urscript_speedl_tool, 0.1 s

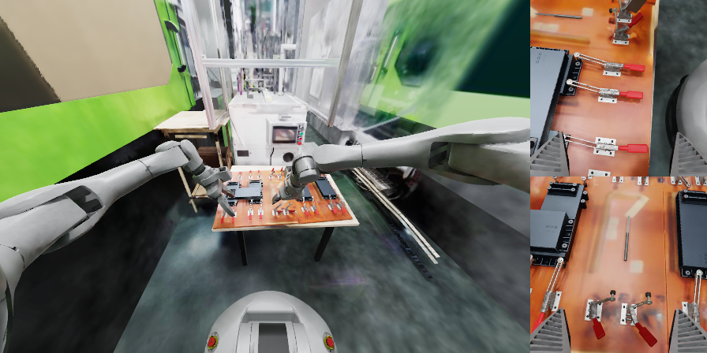R 104 547 548, -7 89 45, 99 0 16, 119. L -162 548 522, 42 91 8, 18 0 -98, 119. Base. Camera 659, 0 58 81, 100 0 0

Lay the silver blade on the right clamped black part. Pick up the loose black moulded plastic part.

speedl(in_tool([0.000, 0.000, 0.000, 0.00, 0.00, 0.00]), a=5) # right
rq_move(4) # right
speedl(in_tool([0.000, 0.000, 0.000, 0.00, 0.00, 0.00]), a=5) # left
rq_move(2) # left
set_base([0.044, 0.023, -0.02])
